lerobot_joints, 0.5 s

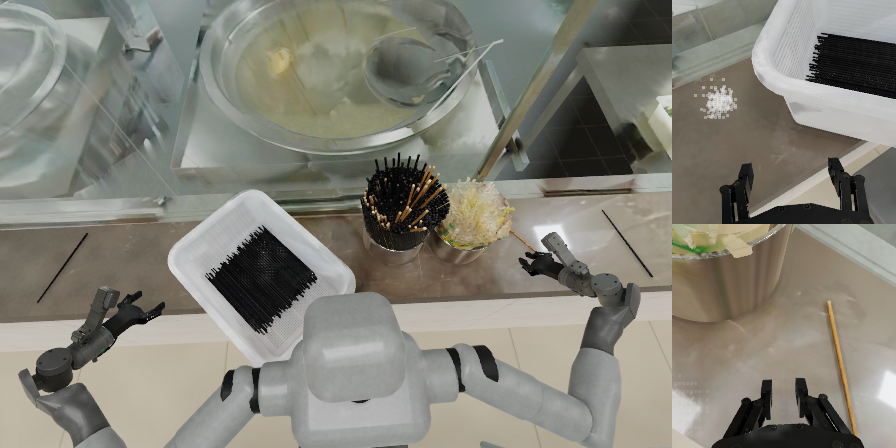R joints -54 58 59 -83 27 12 64, 313 -591 81, 66 25 -71, 50 -85 16, 22. L joints 76 48 -84 -96 -47 20 -71, 260 545 174, 71 -38 -59, -47 -88 -1, 72. Camera -27 30 1112, 45 -2 -89, -9 -100 -2
{"right_j1.pos": -54.2, "right_j2.pos": 58.0, "right_j3.pos": 58.7, "right_j4.pos": -83.3, "right_j5.pos": 26.6, "right_j6.pos": 11.5, "right_j7.pos": 64.0, "right_grip.pos": 31, "left_j1.pos": 76.3, "left_j2.pos": 48.0, "left_j3.pos": -84.0, "left_j4.pos": -96.2, "left_j5.pos": -47.2, "left_j6.pos": 20.2, "left_j7.pos": -71.0, "left_grip.pos": 100}

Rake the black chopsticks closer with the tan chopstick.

{"right_j1.pos": -49.3, "right_j2.pos": 81.4, "right_j3.pos": 35.6, "right_j4.pos": -47.8, "right_j5.pos": 36.5, "right_j6.pos": -3.2, "right_j7.pos": 66.6, "right_grip.pos": 30, "left_j1.pos": 76.3, "left_j2.pos": 48.0, "left_j3.pos": -84.0, "left_j4.pos": -96.2, "left_j5.pos": -47.2, "left_j6.pos": 20.2, "left_j7.pos": -71.0, "left_grip.pos": 100}
